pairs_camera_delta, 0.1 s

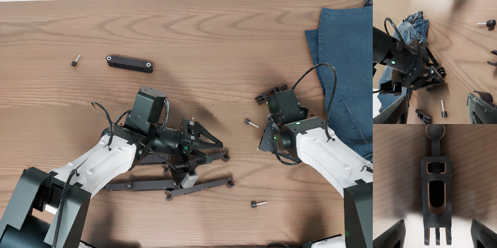R 237 52 916, 10 12 99, 94 32 -13, 55. L 59 62 801, 93 23 29, -37 66 65, 52. Camera 907, -2 -34 -94

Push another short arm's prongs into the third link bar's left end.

R: position x=-2 y=+2 z=+4 rotation rx=-1.0 ry=-0.4 rz=-0.8 grip=-15 | L: position x=+0 y=+0 z=+0 rotation rx=-0.1 ry=-0.1 rz=+0.0 grip=-1
